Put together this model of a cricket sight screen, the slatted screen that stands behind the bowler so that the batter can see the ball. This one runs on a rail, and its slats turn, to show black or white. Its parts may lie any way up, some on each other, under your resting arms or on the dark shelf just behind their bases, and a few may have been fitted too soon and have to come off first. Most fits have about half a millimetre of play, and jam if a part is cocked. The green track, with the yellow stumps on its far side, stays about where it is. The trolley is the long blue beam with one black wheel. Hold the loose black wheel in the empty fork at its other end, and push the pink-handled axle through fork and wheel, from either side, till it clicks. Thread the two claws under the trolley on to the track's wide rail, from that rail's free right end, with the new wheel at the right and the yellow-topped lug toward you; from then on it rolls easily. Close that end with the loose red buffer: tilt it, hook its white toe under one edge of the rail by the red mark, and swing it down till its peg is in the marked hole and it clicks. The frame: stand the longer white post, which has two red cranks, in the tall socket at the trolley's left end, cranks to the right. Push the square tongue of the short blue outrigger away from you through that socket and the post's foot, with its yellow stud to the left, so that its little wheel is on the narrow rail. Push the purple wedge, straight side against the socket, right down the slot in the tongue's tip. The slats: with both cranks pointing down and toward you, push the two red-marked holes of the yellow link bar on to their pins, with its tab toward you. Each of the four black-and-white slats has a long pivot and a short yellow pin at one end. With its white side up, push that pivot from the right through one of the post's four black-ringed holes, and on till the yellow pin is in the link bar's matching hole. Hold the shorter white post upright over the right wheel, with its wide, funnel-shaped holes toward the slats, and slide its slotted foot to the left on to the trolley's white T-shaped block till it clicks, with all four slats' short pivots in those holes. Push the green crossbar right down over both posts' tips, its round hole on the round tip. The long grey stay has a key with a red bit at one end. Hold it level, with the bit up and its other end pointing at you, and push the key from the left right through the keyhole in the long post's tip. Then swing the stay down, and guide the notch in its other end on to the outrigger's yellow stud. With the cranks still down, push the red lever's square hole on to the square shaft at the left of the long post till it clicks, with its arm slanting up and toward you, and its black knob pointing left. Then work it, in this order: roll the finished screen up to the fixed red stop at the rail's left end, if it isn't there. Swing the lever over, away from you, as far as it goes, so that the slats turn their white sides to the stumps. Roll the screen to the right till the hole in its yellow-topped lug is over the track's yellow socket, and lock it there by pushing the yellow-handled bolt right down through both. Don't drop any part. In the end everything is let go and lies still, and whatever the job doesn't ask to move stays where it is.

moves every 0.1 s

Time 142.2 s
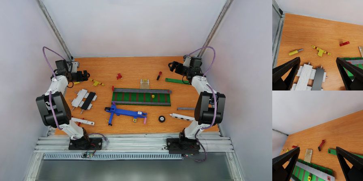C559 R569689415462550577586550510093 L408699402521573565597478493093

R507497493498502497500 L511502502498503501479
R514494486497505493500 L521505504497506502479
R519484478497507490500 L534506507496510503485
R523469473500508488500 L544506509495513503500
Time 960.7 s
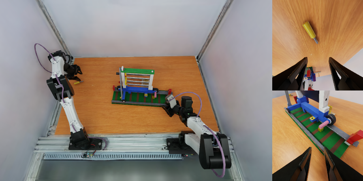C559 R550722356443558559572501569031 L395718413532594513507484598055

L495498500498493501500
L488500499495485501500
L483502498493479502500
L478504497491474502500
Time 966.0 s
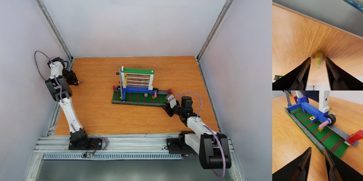C559 R550722356443558559572501569031 L383733410524597508467501594037

L499501500500501500470
L499501500500501500470
L500501500499500500481
L500501500499500500494
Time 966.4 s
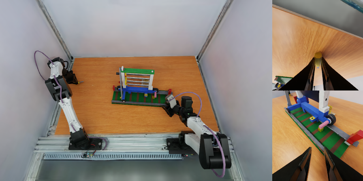C559 R550722356443558559572501569031 L383733410524597508468500595014

L500501500499500499494
L500501500499500499494
hold
L501501498
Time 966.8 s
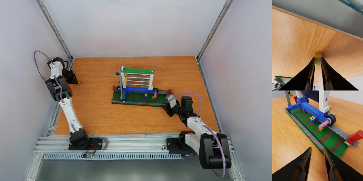C559 R550722356443558559572501569031 L383733411524597508468500595014

L501501498
L501501498
hold
L501501498
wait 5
L504496499
L507491499499500499490
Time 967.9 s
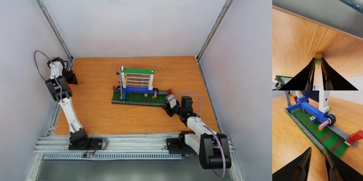C559 R550722356443558559572501569031 L383733410524597507468501595014

L509486499
L510481499
L509477505
L508476508503500501490
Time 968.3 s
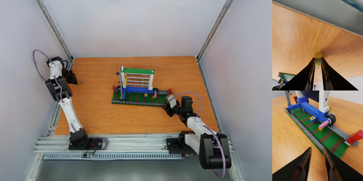C559 R550722356443558559572501569031 L383730409525597505468503595014

L506480508503500501490
L508488505
L508491505
L507492506
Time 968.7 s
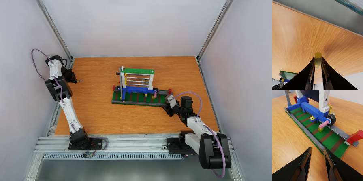C559 R550722356443558559572501569031 L383728409525597505468503595014

L507493507
L506494507
L506494506
L504495505
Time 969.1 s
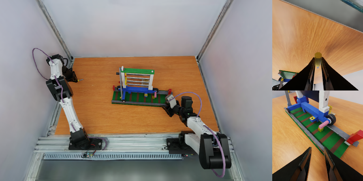C559 R550722356443558559572501569031 L385727410524597506468502595014

L501498502
L499498501
L498498501
L498498501
L498498501
L498498501
L499498501
L499498501
L500498501
L500498501
L494488501503503502490
L487479500506505504490
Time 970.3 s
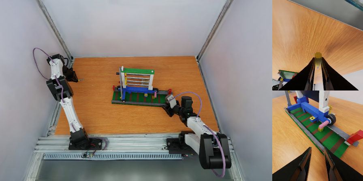C559 R550722356443558559572501569031 L385726411524597507469501595014

L489461501510511507490
L494449499513515510490
L503438498515520512490
L511432497515522514490
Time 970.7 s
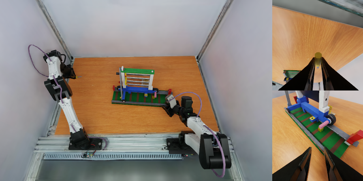C559 R550722356443558559572501569031 L384714412520597515480489597014

L521440498514524515490
L528454498512525515490
L536467496509526515490
L536471497509526515490
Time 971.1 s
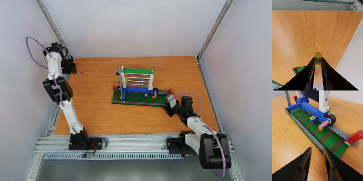C559 R550722356443558559572501569031 L394699410513597522504477597014

L534470497510525516490
L534469497511525517490
L535472494511524517490
L535474494512524517490
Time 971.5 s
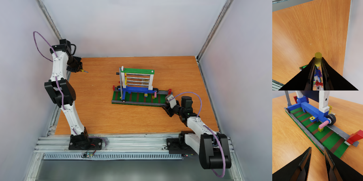C559 R550722356443558559572501569031 L407690408508596528530471591014

L523482497510518514490
L522484497510517514490
L523485497510517514490
L519491497508514512490
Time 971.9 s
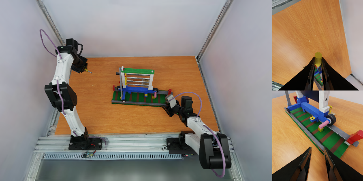C559 R550722356443558559572501569031 L415686405504594533546469583014

L526487495510516513490
L528485495511517514490
L520489496510514512490
L525487495511516513490
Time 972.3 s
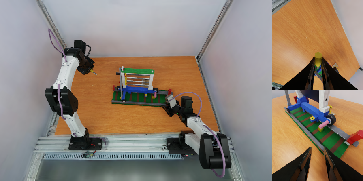C559 R550722356443558559572501569031 L427682401502592539563469571014

L526488494512516513490
L520493495510513512490
L526491494512515512490
L527490494513516513490
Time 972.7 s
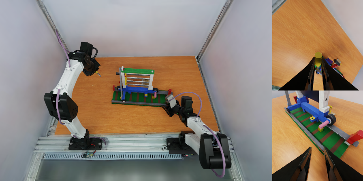C559 R550722356443558559572501569031 L435680398501590544574469560014

L520494496511513512490
L525493494513514512490
L526492494515515512490
L520496495513512511490
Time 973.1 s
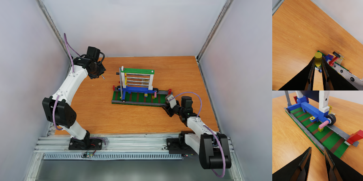C559 R550722356443558559572501569031 L444679393501586551584472546014

L526493493514514511490
L527492494516514511490
L521496495514511510490
L527496492515513510490
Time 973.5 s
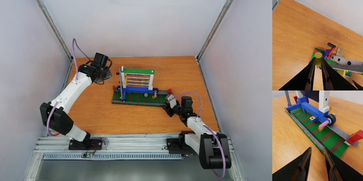C559 R550722356443558559572501569031 L455678387504581558593476527014

L527494493517513509490
L522495495516511508490
L527495491517512508490
L528494492519512507490
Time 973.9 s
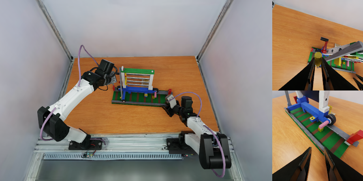C559 R550722356443558559572501569031 L463679381508575565597480511014

L524496494517510507490
L529496491518511506490
L529494492519511505490
L525496492518509504490
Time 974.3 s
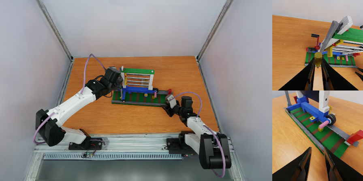C559 R550722356443558559572501569031 L473680375515568572599485494014

L530496489519510503490
L531494489520510501490
L529495489520509501490
L532496487520510500490
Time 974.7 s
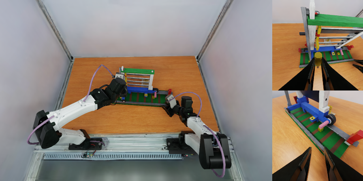C559 R550722356443558559572501569031 L483682368524560576597489478014

L532495488520509498490
L533495487520509497490
L535497486519509496490
L536498486519509495490
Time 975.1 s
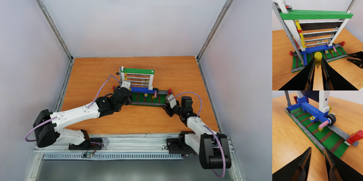C559 R550722356443558559572501569031 L493684361535550579593492464014

L534499487518508494490
L536505490517508494490
L538510492516508494490
L530508497513506494490
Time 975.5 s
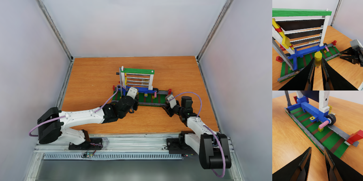C559 R550722356443558559572501569031 L503687356545541580588494453014

L530509504513505494490
L529510511513505492490
L528517520513504493490
L523525525511504495490
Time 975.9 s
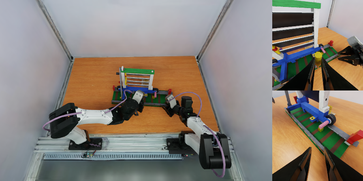C559 R550722356443558559572501569031 L513696358551534579584497446014

L516517523510503495490
L508510525509502495490
L504505522508501495490
L501507520506500496490
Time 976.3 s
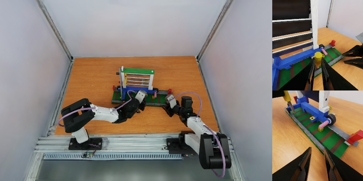C559 R550722356443558559572501569031 L516702364553530579583499445014

L499509518505500498490
L499508515505500498490
L500503512505500497490
L501500511504499497490
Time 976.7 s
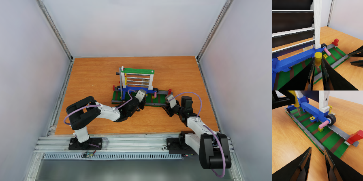C559 R550722356443558559572501569031 L516707368553530579583500445014

L501499511504499497490
L502498512504499497490
L503497514504499497490
L504496514504499497490
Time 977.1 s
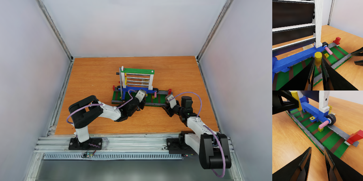C559 R550722356443558559572501569031 L516710369552532579583501445014

L504492513505499496490
L504490510505499496490
L503490508505499496490
L503489507505499496490
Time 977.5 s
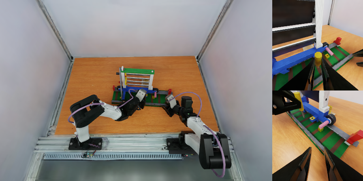C559 R550722356443558559572501569031 L516710370552531579583502445014

L502489507504499496490
L502490507504499496490
L502491507504499496490
L501493505503499497490
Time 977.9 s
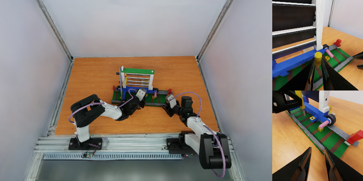C559 R550722356443558559572501569031 L517709371553529580583501445014

L501495503502499498490
L500496501
L500497501
hold
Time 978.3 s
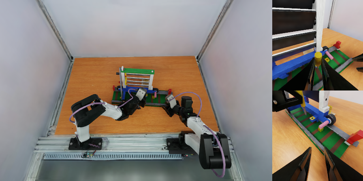C559 R550722356443558559572501569031 L517707372553526581583500445014

hold
hold
hold
hold
hold
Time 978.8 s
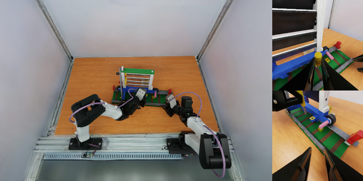C559 R550722356443558559572501569031 L517707372552526581584501446014

L502502503
L504504506
L506505509
L504508507
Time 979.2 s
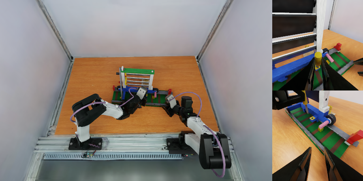C559 R550722356443558559572501569031 L519706374552525582584500446014

L503510506
L503509505
L504509506
L505508507
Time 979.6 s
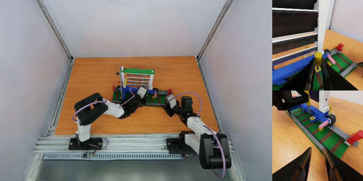C559 R550722356443558559572501569031 L519707377551525582585500447014

L504508505
L504507502
L502507500
L502507498
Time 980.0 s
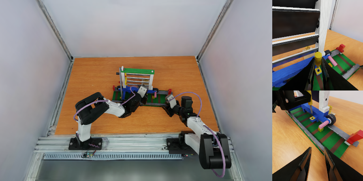C559 R550722356443558559572501569031 L519707378550525583585500448014

L502507498
L502507498
L501507499
L501505499
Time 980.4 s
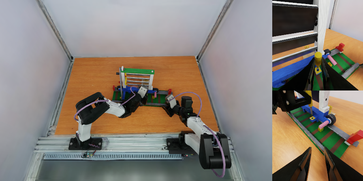C559 R550722356443558559572501569031 L520708378551526582585500447014

L500503500
hold
hold
hold
